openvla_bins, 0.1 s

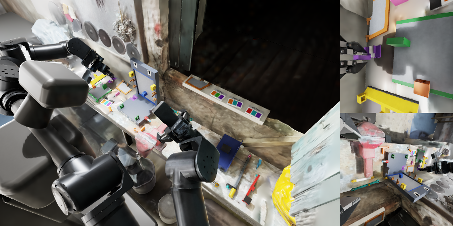R -5 40 719, -34 -17 92, 68 -72 12, 107. L -387 -248 1202, 28 26 92, -81 -45 38, 10. Camera 824, 0 -64 -77

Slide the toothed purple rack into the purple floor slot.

128 128 128 128 128 128 255 128 124 125 128 128 128 0
